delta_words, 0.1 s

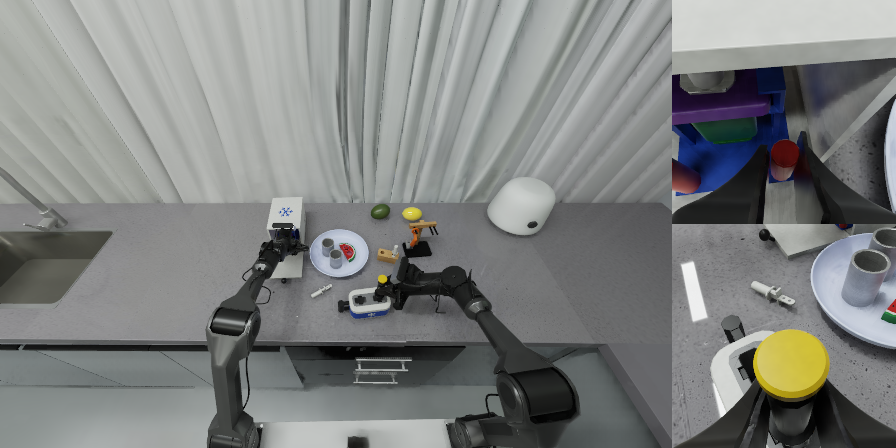R 120 695 396, -75 59 29, 37 1 93, 22. L -176 776 625, 10 71 69, 99 0 -14, 14. Camera 822, -2 73 68, 100 2 0

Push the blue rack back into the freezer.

R right 0 tipaway 0 close 22 L up 9 away 12 tipaway 2 close 14
